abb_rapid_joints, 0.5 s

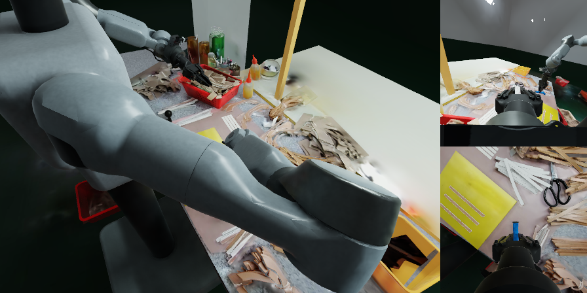R joints 22 32 -95 118 116 -40 38, 297 -205 51, 0 6 -100, 56 -83 -5, 20. L joints 15 -8 44 -100 -69 -6 46, 421 196 277, 32 -89 -31, -90 -39 19, 20. Camera 36 -522 791, 35 57 -74, 85 -52 0
T_ROB_R: MoveAbsJ [21.7,31.6,-95.1,117.7,116.3,-40.5,38.3], vmax, fine, tool0;
T_ROB_R: g_MoveTo 19.8;
T_ROB_L: MoveAbsJ [14.9,-7.5,43.8,-99.5,-69.4,-6.1,45.8], vmax, fine, tool0;
T_ROB_L: g_MoveTo 20.1;

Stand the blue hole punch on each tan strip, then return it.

T_ROB_R: MoveAbsJ [25.5,43.9,-102.0,111.6,127.9,-36.3,42.2], vmax, fine, tool0;
T_ROB_R: g_MoveTo 0.0;
T_ROB_L: g_MoveTo 19.8;
